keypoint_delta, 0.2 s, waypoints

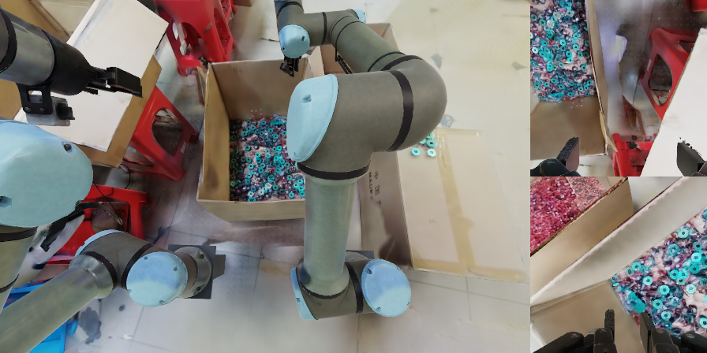R 104 662 680, 17 98 10, -53 17 -83, 26. L -310 355 317, -1 89 45, -100 -3 5, 87. Camera 1151, -1 94 33, 100 1 0

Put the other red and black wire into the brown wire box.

R456562479499500506509500490 L500500500496500500505500500
